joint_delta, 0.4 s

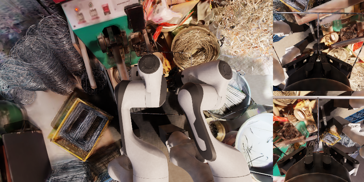R joints 0 -34 0 -135 26 105 49, 393 -78 915, 8 43 -90, -98 18 1, 30. L joints 13 -25 -27 -120 -19 97 -133, 406 -10 923, -4 -14 -99, 98 -19 -1, 5. Camera 285 96 1752, 10 -1 -99, -15 -99 0

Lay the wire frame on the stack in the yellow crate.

R492499481539486455498499 L518497528493513495541496
